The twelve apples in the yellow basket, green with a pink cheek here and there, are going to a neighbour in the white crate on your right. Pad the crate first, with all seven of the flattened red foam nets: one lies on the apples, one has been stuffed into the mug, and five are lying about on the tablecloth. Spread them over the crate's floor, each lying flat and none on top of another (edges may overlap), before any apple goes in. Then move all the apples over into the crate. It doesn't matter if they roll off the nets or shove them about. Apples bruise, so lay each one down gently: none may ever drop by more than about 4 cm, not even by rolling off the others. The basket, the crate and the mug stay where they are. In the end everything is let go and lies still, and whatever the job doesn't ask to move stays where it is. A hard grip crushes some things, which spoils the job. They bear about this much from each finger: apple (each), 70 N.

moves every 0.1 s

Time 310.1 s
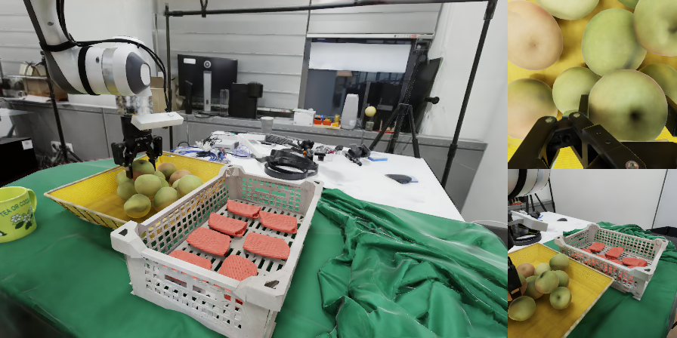C519 R424568419500600499450499414070e434432323

R506454489499502502490
R511437478499503505490
R516438467499503506490
R520447457499502507490
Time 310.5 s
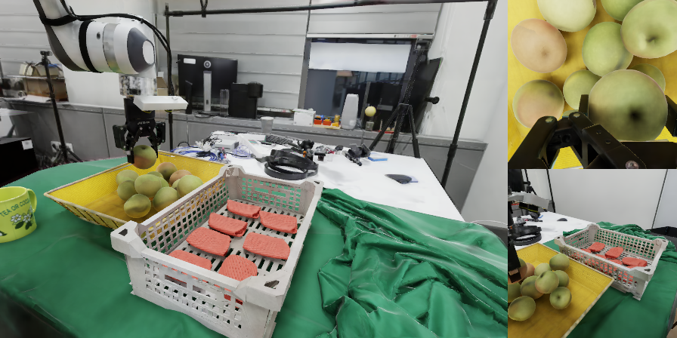C519 R428555416498600497446496416070e435427317

R521460450499501506490
R514474456499501505490
R513482455499500505490
R513485454500500505490
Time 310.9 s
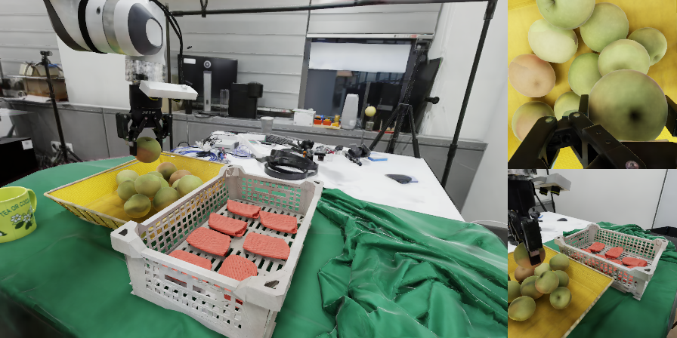C519 R434548406494600494444492417070e437419308

R517485451500500505490
R514486460501500504490
R516486459501500504490
R516488457501500504490
